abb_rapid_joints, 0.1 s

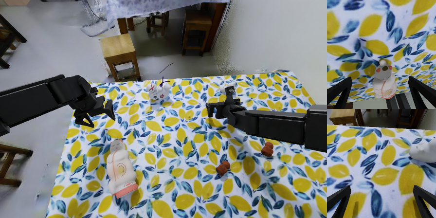R joints -45 40 98 -78 -87 -29 -12, 593 -229 35, 78 19 -60, 22 -98 -3, 100. L joints 44 -49 -72 93 100 49 -66, 459 264 107, -24 -26 -94, 26 -95 19, 87. Torso joints 29. Base. Camera 217 26 622, 50 0 -86, 1 -100 0
T_ROB_R: MoveAbsJ [-44.7,39.9,97.9,-78.4,-87.2,-28.8,-12.3], vmax, fine, tool0;
T_ROB_R: g_MoveTo 99.5;
T_ROB_L: MoveAbsJ [44.1,-49.5,-72.4,93.5,99.6,48.9,-66.0], vmax, fine, tool0;
T_ROB_L: g_MoveTo 87.3;
Set_torso [28.7];
Set_base [0.0,0.0,0.0];

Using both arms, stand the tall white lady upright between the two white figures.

T_ROB_R: MoveAbsJ [-45.1,39.9,98.4,-82.1,-87.2,-32.4,-10.4], vmax, fine, tool0;
T_ROB_R: g_MoveTo 100.0;
T_ROB_L: MoveAbsJ [44.2,-48.9,-72.7,91.5,101.3,48.9,-68.8], vmax, fine, tool0;
T_ROB_L: g_MoveTo 86.7;
